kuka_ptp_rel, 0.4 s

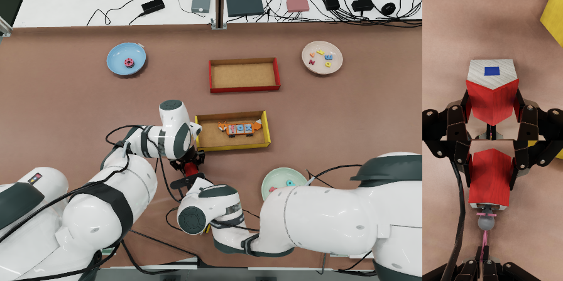R joints 100 36 -14 -111 -16 150 84, 74 105 24, 28 7 -96, 30 -95 2, 6. L joints 57 -38 -115 -137 -70 118 -21, 173 128 35, -37 -8 -93, 24 -97 -1, 52. Camera -12 26 938, 33 2 -94, -1 -100 -2

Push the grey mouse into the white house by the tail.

R: PTP_REL {A1 0.09, A2 0.00, A3 -0.11, A4 0.01, A5 0.09, A6 0.04, A7 -0.06}
R: GRIP(0.0)
L: PTP_REL {A1 -0.09, A2 0.08, A3 0.01, A4 -0.09, A5 0.00, A6 0.05, A7 -0.04}
L: GRIP(11.9)
